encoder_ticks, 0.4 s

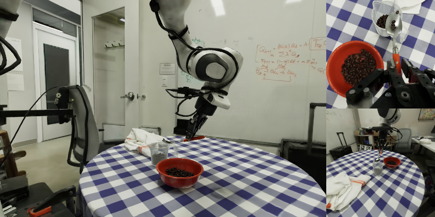R joints -23 31 14 -106 21 126 57, 606 -30 138, -6 45 -89, 99 15 1, 15. Camera 30 -392 306, 75 65 -9, 66 -75 1
1782,2405,2202,843,2292,3476,2700,15

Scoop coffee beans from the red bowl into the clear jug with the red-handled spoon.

1951,2261,2138,701,2046,3603,2971,0
